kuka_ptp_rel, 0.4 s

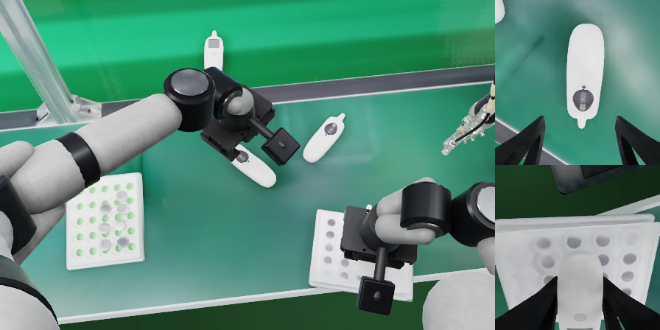R joints 36 54 20 -149 -35 -50 -99, 239 -183 65, -1 5 -100, 29 96 4, 36. L joints -43 20 -63 -87 -39 7 -74, 452 -13 61, 1 -7 -100, -69 72 -6, 61. Camera 11 20 860, 45 -4 -89, -10 -100 0

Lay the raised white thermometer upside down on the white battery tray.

R: PTP_REL {A1 -0.19, A2 4.01, A3 -2.32, A4 0.02, A5 -4.61, A6 2.94, A7 4.74}
R: GRIP(23.8)
L: PTP_REL {A1 0.08, A2 -1.99, A3 -0.46, A4 2.43, A5 -1.23, A6 0.57, A7 -1.03}
L: GRIP(62.1)
